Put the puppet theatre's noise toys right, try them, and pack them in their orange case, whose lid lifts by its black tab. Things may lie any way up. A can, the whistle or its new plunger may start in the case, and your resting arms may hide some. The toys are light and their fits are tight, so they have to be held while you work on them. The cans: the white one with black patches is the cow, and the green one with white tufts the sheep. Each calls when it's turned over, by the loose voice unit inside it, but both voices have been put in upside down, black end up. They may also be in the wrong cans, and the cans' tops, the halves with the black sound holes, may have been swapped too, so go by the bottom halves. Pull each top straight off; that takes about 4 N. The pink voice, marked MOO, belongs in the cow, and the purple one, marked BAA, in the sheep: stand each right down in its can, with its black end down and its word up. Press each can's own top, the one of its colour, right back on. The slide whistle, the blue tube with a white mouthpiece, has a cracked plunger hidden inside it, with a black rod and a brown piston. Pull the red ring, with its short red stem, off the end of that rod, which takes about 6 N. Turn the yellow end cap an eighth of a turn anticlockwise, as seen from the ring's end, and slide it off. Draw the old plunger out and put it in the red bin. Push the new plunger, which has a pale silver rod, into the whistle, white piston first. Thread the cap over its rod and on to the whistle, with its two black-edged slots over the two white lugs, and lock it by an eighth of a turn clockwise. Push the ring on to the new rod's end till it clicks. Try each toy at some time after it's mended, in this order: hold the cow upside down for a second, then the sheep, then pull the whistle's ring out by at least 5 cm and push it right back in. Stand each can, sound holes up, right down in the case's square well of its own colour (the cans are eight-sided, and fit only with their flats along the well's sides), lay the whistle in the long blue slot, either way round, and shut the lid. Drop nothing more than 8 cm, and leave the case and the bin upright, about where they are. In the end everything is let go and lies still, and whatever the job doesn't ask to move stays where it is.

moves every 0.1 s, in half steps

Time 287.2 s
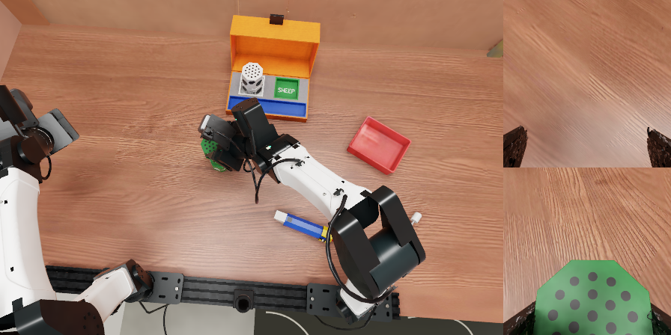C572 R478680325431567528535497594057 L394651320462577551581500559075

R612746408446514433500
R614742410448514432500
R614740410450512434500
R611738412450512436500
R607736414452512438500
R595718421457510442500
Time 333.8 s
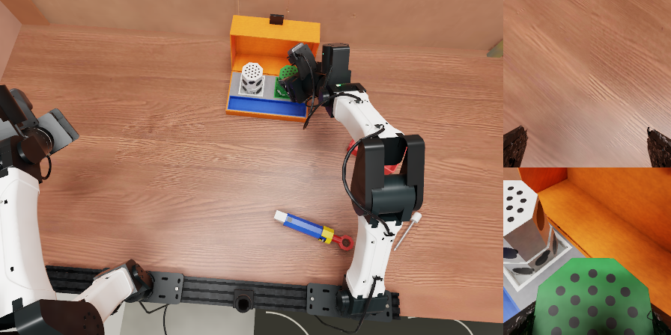C572 R528684380451562561578499563057 L394651320462577552581500559075

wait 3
R501520492496500498500
R503540486494500497500
R506560477488502495500
R511578467479504494500
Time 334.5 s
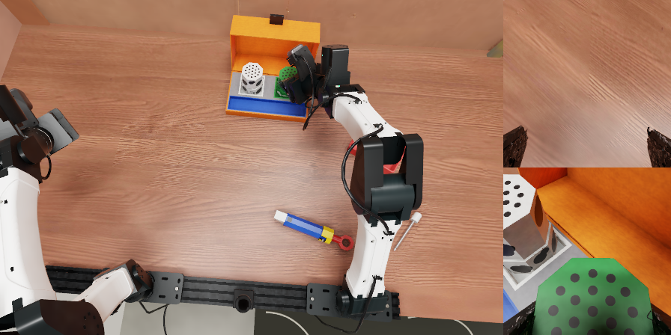C572 R528686380451562561578499563057 L394651320462577552581500559075

R513586463475504492500
R516598456473506492500
R518612450469506491500
R521628444465506489500
R523642438461508487500
R524656432457508486500
R524652434457508488500
R524652434459508488500
R523640444463508487500
R522630454467508489500
R522630454467508489500
R522632452465508489500
R518616458469506489500
R515598467475506490500
R514578475481504492500
R510562479483504493500
R509544485490502495500
R507526491494502497500
R506512495498502498500
R502496500502500498500
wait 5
L537512489496518500494
R500500498 L574526475492538501494
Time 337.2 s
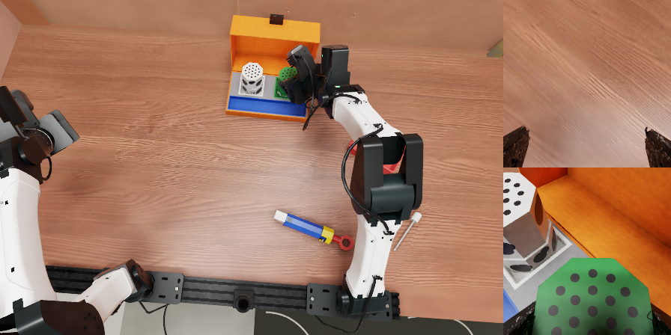C572 R528686380451562561577499563057 L396652319464577552582501557071

R500500498500500500520 L611536462490562499489
R502500500500502500520 L635536460490578499492
R502500498498502500512 L645538463492588499500
L651542462492592499500
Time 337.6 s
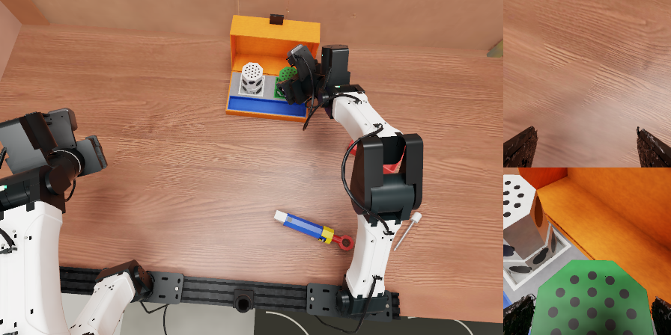C572 R528686380451562562577498563076 L415658312484580557597502523063

L653544460494592499500
L653542458494592499500
L651540457496592496500
L648540453498592496500
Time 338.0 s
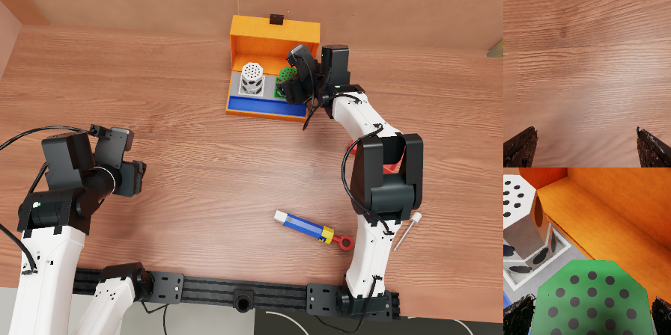C572 R528686380451562562577498563076 L436663307509582556598502482063

L647538455500590496500
L647534457504590496500
R528496473494502499500 L647538455501588494500
R554492447490504497500 L644546451497586492500
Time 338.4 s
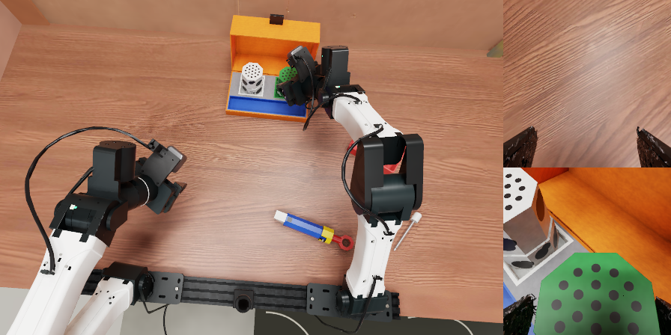C572 R529687378451564559577500563076 L462670300538581544575501434063

R557472439492504499500 L642550445495584492500
R558452447 L639548441497584492500
R537460467 L644530447501584490500
R516482476 L646516451505584488500
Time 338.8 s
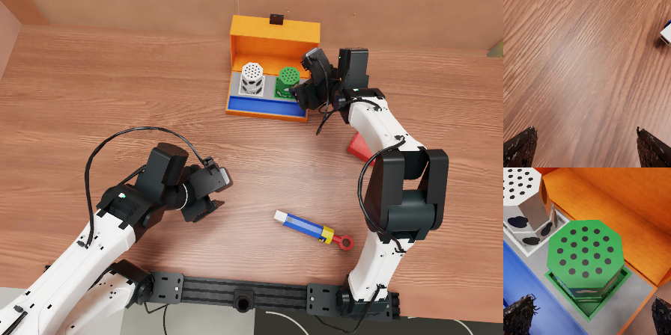C572 R536680372454565560580500561076 L482676295554580526544499410063

R493488493504494502500 L644516449505584486500
R480484502506492503500 L646510451506584481500
R482484502506492503500 L646512449504584480500
R486484503506494503500 L646514445504584480500
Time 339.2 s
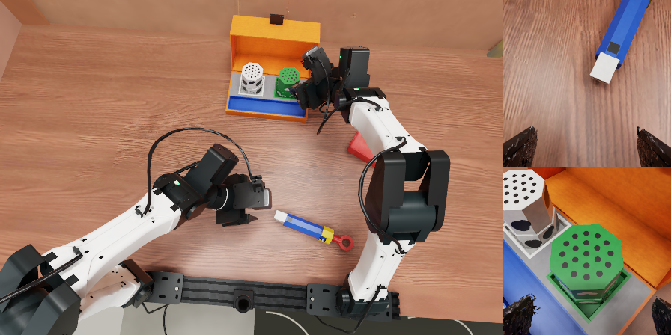C572 R536678372453564561579500561076 L507683287564577497497498400063

R488484503506494501500 L627516457502568480500
R488486501506494501500 L610518470500554480500
R490486501504494502500 L582520479499534486500
R488486501504494502500 L569522482499522490500
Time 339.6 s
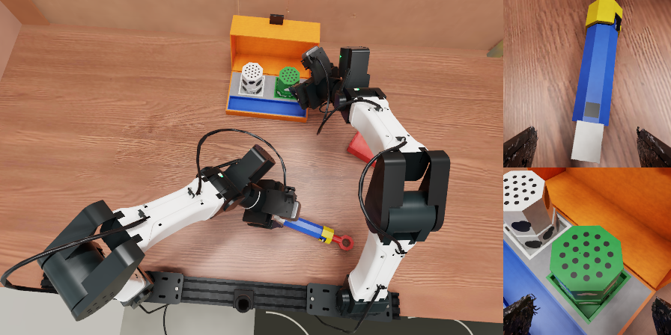C572 R536678372453564561579500561076 L523689284566573481473499404063

R488486503506494501500 L545510484499512492500
R488486503506494501500 L527500490497508494500
R488486501504494502500 L517492492497504494500
R488486501504494502500 L516490495497504494500
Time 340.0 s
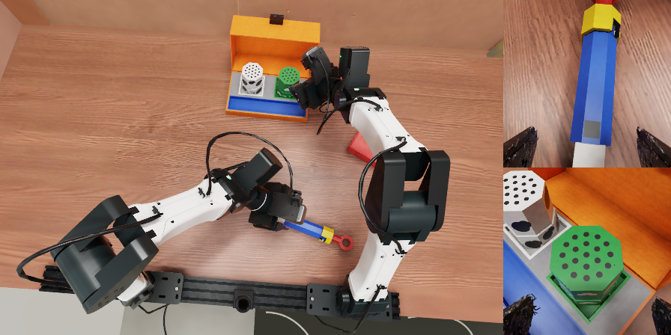C572 R536678372453564561579500561076 L526691283566572480471500404063

R488486503506494501500 L515492493497504494500
R488486503506494501500 L513492493496504496500
R488486501504494502500 L513492491496504496500
R488486501504494502500 L513492491496504496500
R488486503506494501500 L513492491496504496500
R488486503506494501500 L513492491496504496500
R488486501504494502500 L513492491496504496500
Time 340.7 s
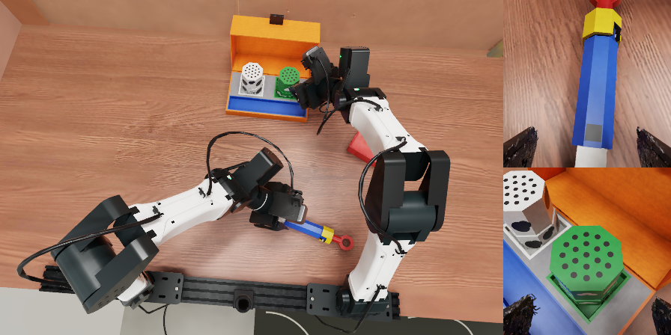C572 R536678372453564561579500561076 L527690283567572480470501405063

R488486501504494502500 L509494493496504496500
R488486503506494501500 L506498495
R488486503506494501500 L504500496
R488486501504494502500
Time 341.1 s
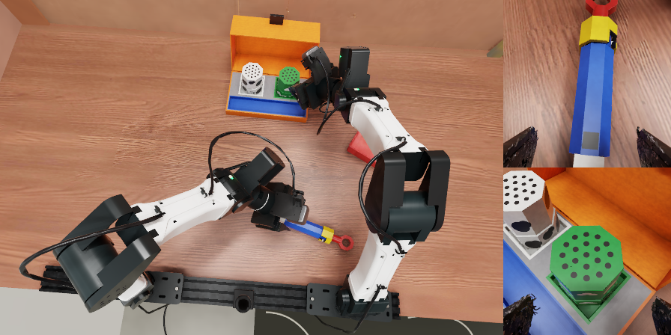C572 R536678372453564561579500561076 L528690282567571478469500405063

R488486501504494502500
R488486503506494501500
R488486503506494501500 L512510495500502500500
R488486501504494502500 L523520490500504502500
R488486501504494502500 L531530485
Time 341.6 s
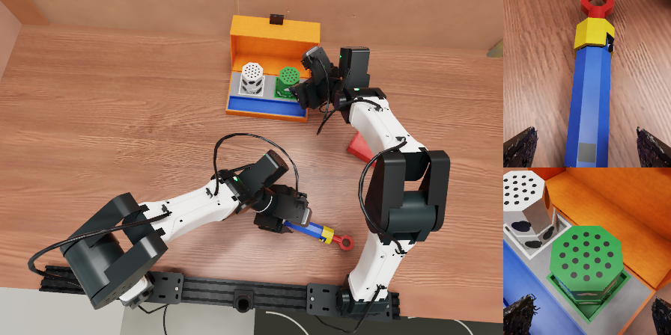C572 R536678372453564561579500561076 L529691281567571476467499405063

R488486503506494501500 L535534487502504502500
R488486503506494501500 L533534489
R488486501504494502500 L534536493504502504500
R488486501504494502500 L530534493505502506500
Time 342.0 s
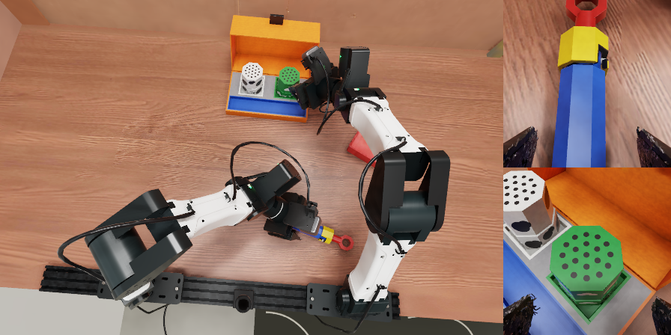C572 R536678372453564561579500561076 L536697277565571472463498407063

R488486503506494501500 L530534497505500506500
R488486503506494501500 L518522502506498503500
R488486501504494502500 L509512507506496501500
R488486501504494502500 L501504510504496502500
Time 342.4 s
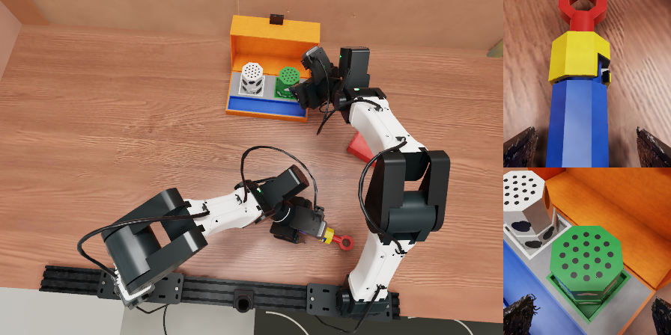C572 R536678372453564561579500561076 L539700276564571472462498408062

R488486503506494501500 L499504510
R488486503506494501500 L499504510
R488486501504494502500 L499504510
R488486501504494502500 L497506508
R488486503506494501500 L497506508
R488486503506494501500 L497506508
R488486501504494502500 L497506508
R488486501504494502500 L497506508
R488486503506494501500 L497506508
R488486503506494501500 L497504508
R488486501504494502500 L499504506
R488486501504494502500 L498502504
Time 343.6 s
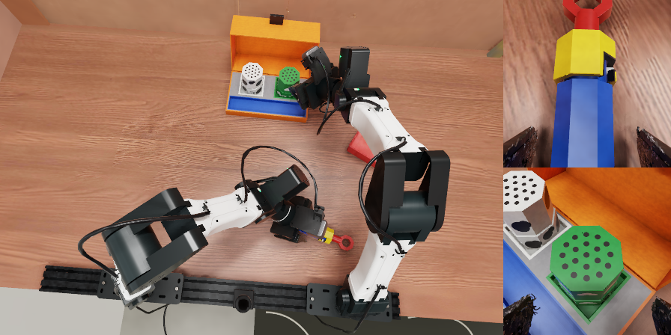C572 R536678372453564561579500561076 L539701276564572473463499407062

R488486503504494502500
R490486503506494501500
R488486503506494501500
R488488501504494502500
R490488501504494502500
R488486501504494502500 L500500500502500500460
R488486501504494502500 L500500500502500500460
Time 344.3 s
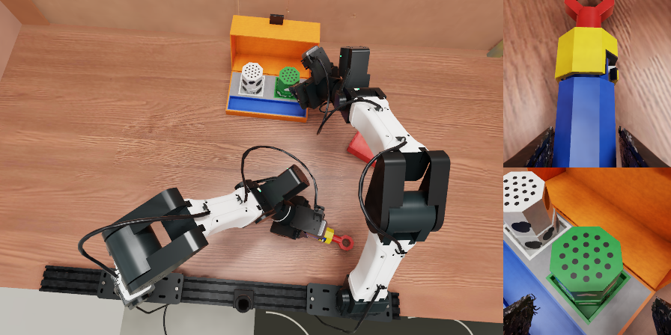C572 R536678372453564561579500561076 L539701276564572474463499407036

R488486501504494502500 L500500500500500500460
R488488501504494502500 L498500500500500500469
R490486501504494502500 L500500500500500500469
R490488501504496502500 L500500500500500500469
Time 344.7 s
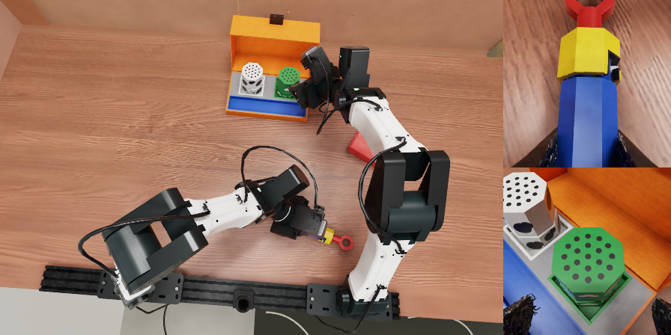C572 R536678372453564561579500562076 L539701277564572474463499407032

R492488503504496502500 L495462508502498498490
R492488503504496502500 L489424517506498495490
R492488503504496502500 L465416535506498497490
R492488503504496502500 L447410561508498497490
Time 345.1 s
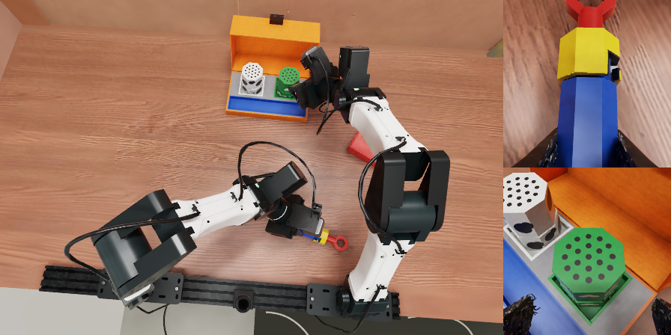C572 R535678372452564561579500562076 L534697278559576473465493407032

R492488503504496502500 L427426583508500497490
R494490503 L413444584508504499490
R487496465496488500494 L402464575502506498490
R480502430488482501494 L400476569498508498490
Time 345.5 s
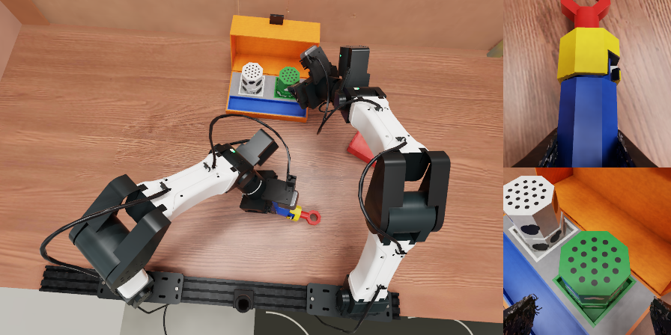C572 R535677371451563560577500563074 L518694289552581473471487405032

R470488388484474501493 L399468565495510492490
R464478365482468502500 L401464563493510489490
R461474355482464504500 L399464557492510483490
R461474355484462505500 L398462553492508479490
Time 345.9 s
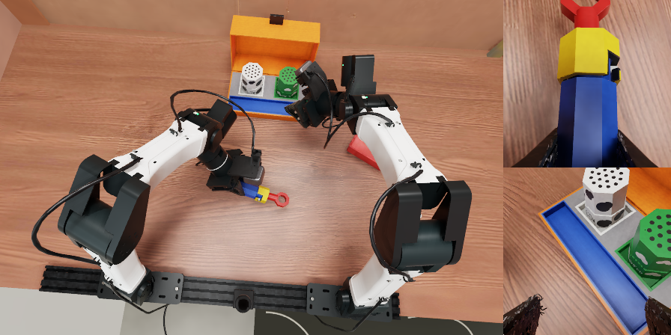C572 R529670350441568545566508575067 L495690301549580465474476407032

R461484353484462505500 L398458549492506473490
R461492351483462508500 L400456547493504468490
R460500349483462510500 L423460539497502468490
R460506349483464510500 L443466531503502470490
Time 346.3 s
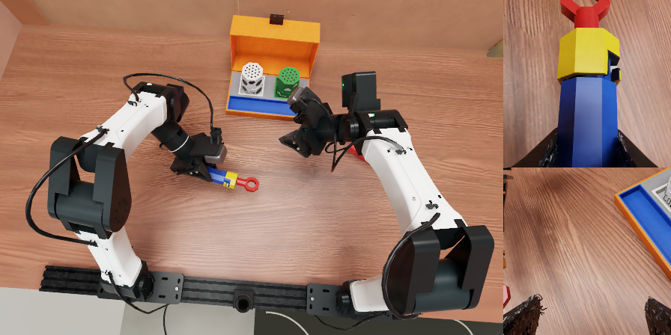C572 R523664326432569527550516585067 L477684308556572459474468409032

R460512347483464512500 L476476518506504475490
R462516347481466512500 L497482510506504481490
R463530373483472510500 L512490503505504488490
R463544399485480507500 L518492500503504492490
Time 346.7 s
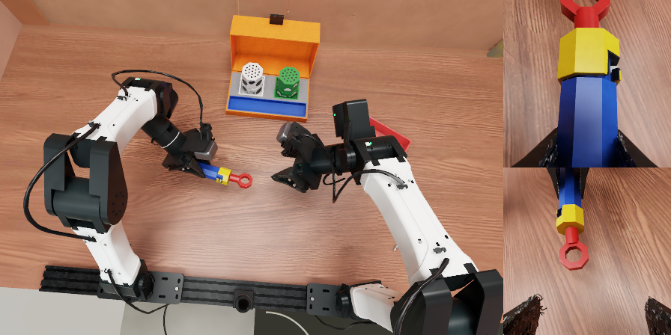C572 R517664307426567512536523591067 L475683309558571460471472409032

R462558439486488503500 L516494499501502494490
R465564471486496499500 L514492501501500494490
R480552484484502497500 L512492499501500494490
R496548482480504496500 L510494501501500494490
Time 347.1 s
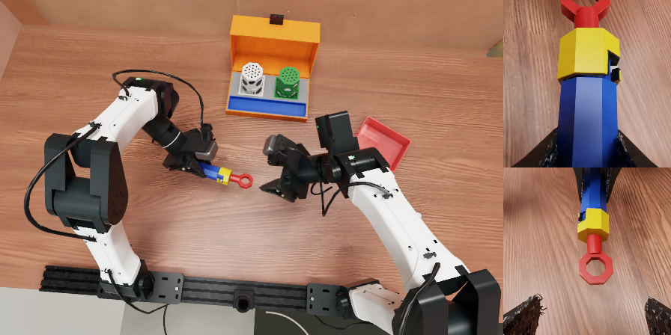C572 R510667302424564508528521594067 L475683309558571459470472409032

R505536490484506495500 L510492501501500494490
R504524500488504497500 L510492501501500494490
R504524498488504497500 L510494501501500494490
R504524498490504497500 L510492501501500494490
R504524498490504497500 L510492501501500494490
R504524498490504497500 L510494501501500494490
R504524498490504497500 L510494499501500494490
R504524498488504497500 L510494499501500494490
R504524498488504497500 L510494499501500494490
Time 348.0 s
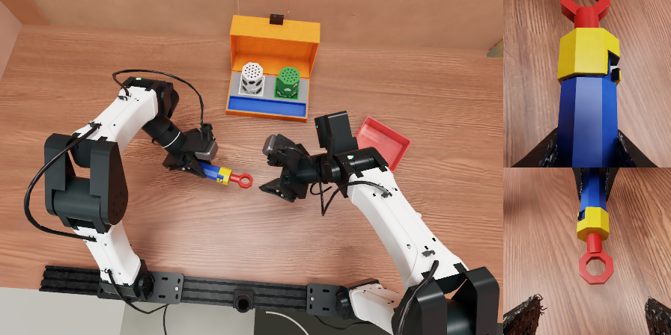C572 R510668302424564508529523593067 L475683309558571459470472409032

R504522498490504497500 L510494499501500494490
R504518498492504497500 L510494499501500494490
R504518498492502497500 L510494499501500494490
R504518498492502497500 L510492499501500494490
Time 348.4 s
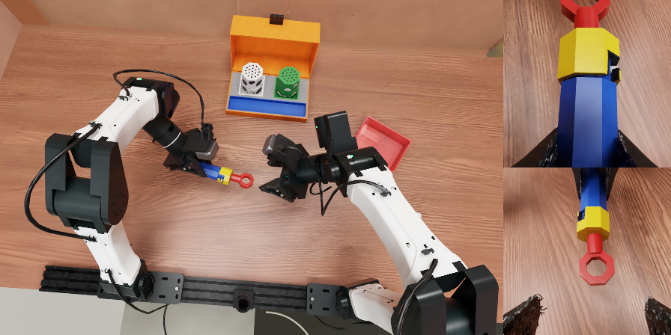C572 R510668302424565507529524593067 L475683309558570460470473409032

R504518498492502497500 L506494499
R504518498494502497500 L504494500
R504516498494502497500 L504494500
R504518498494502497500 L504494500
R504518498494502497500 L504496500
R504518498494502497500 L504494500
R504518498494502497500 L504496500
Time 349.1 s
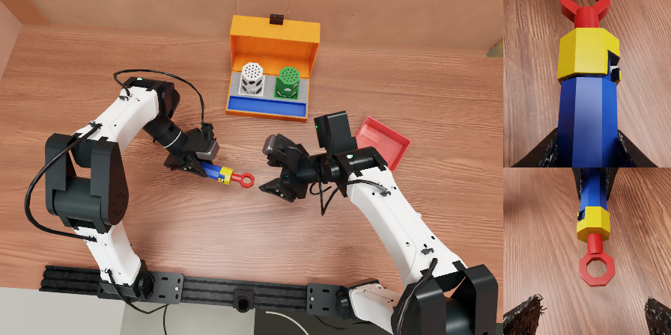C572 R510668302424565507529524593067 L476683310559570460470473409032

R504518498494502497500 L502496498
R504516496494502497500 L502496498
R504512496494502499500 L502496498
R502510496 L502496498
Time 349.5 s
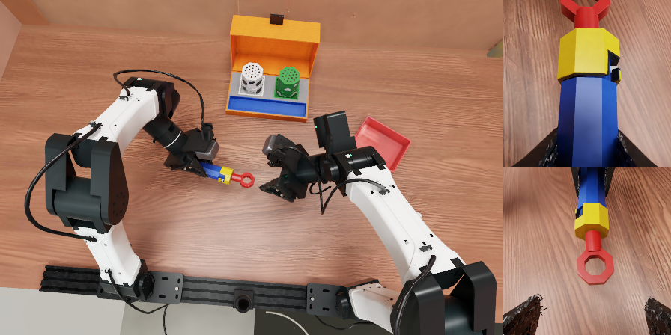C572 R510669302425565507530524592067 L476683310559570460470473409032

R502508496 L502496498
R502508496 L502496498
R502508496
R502508496
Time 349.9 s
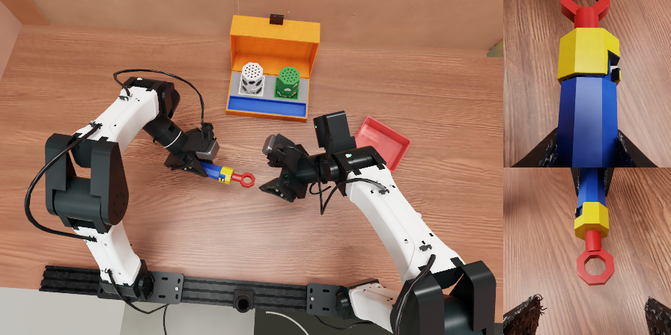C572 R510670302425565507530525592067 L476683309560569460469473409032

R502508496
R502508496
R502508496
R502506496
R502506496
R502504496
R502504496
R502506496
R502504496
R502504496
R502506496
R489528489496498498500
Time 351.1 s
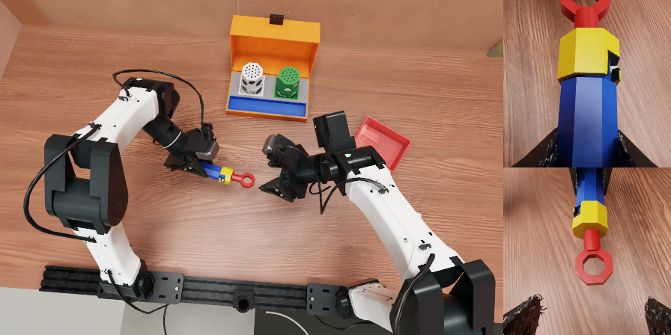C572 R510670302425565507530526592067 L476683309560569460469474409032

R478552484496496498500
R466562483496494498500
R465558487496494498500
R465548493498494498500
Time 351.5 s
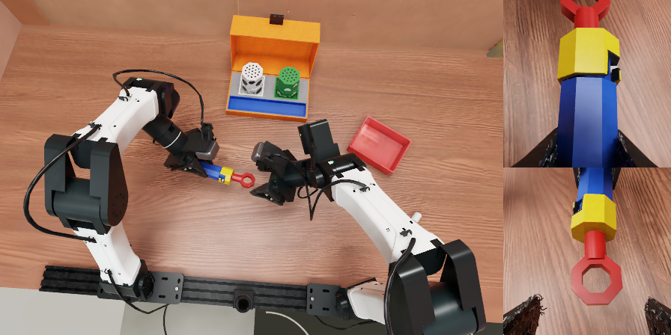C572 R505677302424565505526524594067 L476683309560569460469474409032

R467546495500494498500
R479532494
R493520493
R498500502500500500500
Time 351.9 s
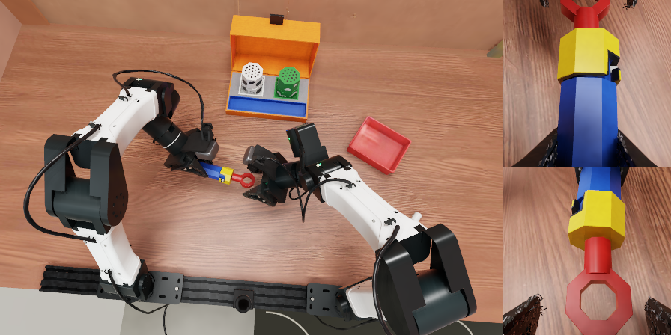C572 R501682302424565503524523594067 L476683309560569460469474409032

R495488512504500502500
R495488512
R495488512
R495488512
R495488512
R495488510
